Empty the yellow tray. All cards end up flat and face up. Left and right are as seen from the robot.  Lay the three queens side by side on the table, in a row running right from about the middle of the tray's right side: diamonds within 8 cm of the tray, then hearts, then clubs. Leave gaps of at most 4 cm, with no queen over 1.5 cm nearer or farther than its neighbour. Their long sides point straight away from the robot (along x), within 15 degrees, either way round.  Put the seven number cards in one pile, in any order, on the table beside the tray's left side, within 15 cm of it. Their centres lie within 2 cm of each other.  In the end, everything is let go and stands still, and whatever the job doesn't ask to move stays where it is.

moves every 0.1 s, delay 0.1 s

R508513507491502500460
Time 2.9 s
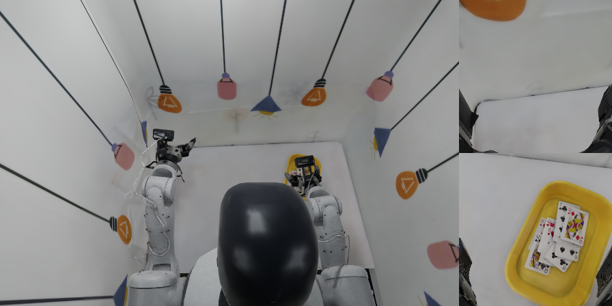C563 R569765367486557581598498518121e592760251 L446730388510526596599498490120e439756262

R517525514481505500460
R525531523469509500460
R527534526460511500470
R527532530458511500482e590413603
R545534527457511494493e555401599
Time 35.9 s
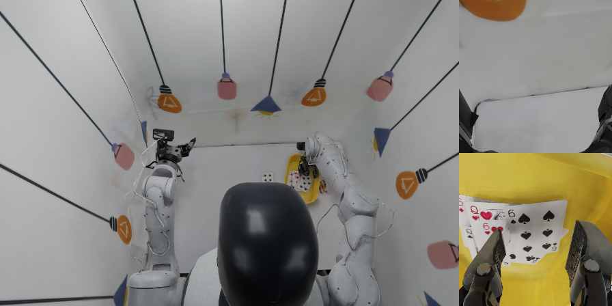C563 R588810378500600492600500503060e600717312 L446730388510526596599498490120e439756262

R499504500
R499502500
hold
hold
R499502500
R499503500
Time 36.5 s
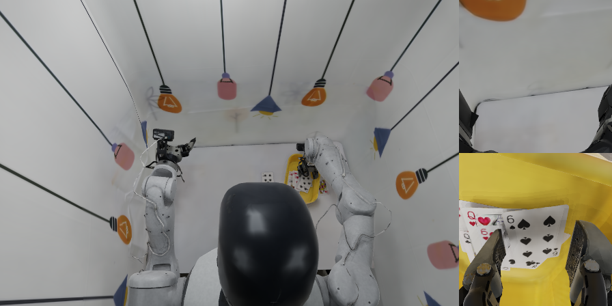C563 R588811378500600492600500503060e599718312 L446730388510526596599498490120e439756262

R500502500
hold
hold
hold
hold
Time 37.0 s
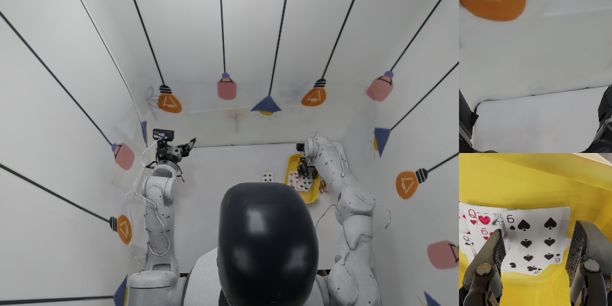C563 R588811378500600492600500503060e599718312 L446730388510526596599498490120e439756262

R499501500500500500495
R498501500500500500495
R497500500500500500495
R498500499500500500495
R498500499500500500495
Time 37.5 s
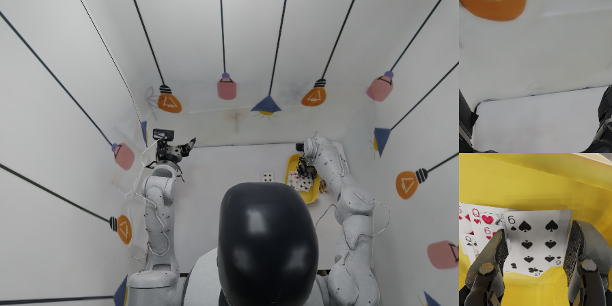C563 R587811378500600492600500503053e598718312 L446730388510526596599498490120e439756262

R499500500500500500495
R501500500500501500495
R501500500500501500495
R500497500500500500495
R500493500500500500508
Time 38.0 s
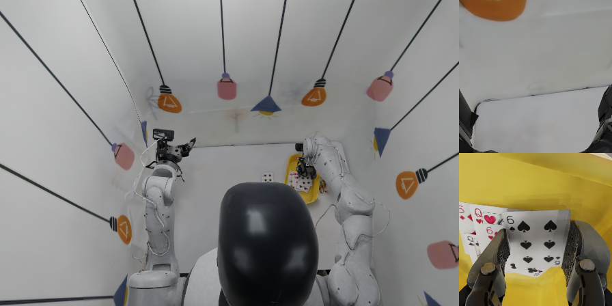C563 R586811378500600492600500503052e599718312 L446730388510526596599498490120e439756262

R500494500
R501497501
hold
hold
R501485500
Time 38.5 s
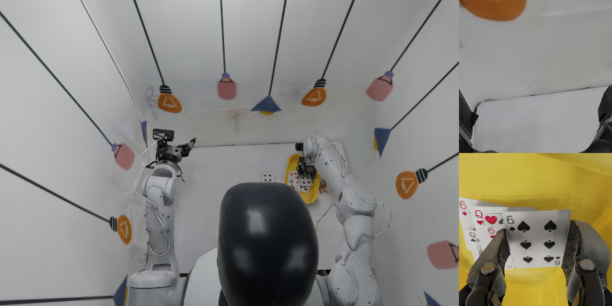C563 R586809378500600492600500503052e601716312 L446730388510526596599498490120e439756262

R501471500
R495458503
R487453502
R468465501502500500500
R453480500
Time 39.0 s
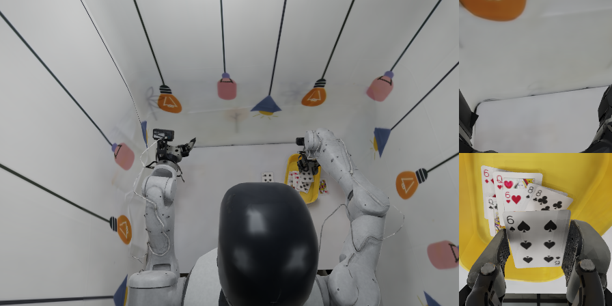C563 R579792378501600493600499501052e603711313 L446730388510526596599498490120e439756262

R438492497502499499500
R433497497503499499500e473496513
R433501496e468497513
R438502496502499499500
R453517498
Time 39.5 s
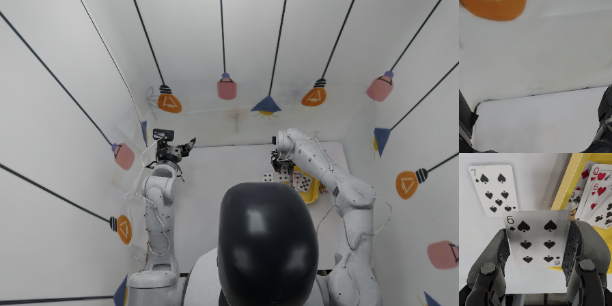C563 R550791377502600496600498501052e593711316 L446730388510526596599498490120e439756262

R466532498501500499500
R485543497
R494545497
R501534498
R499521498
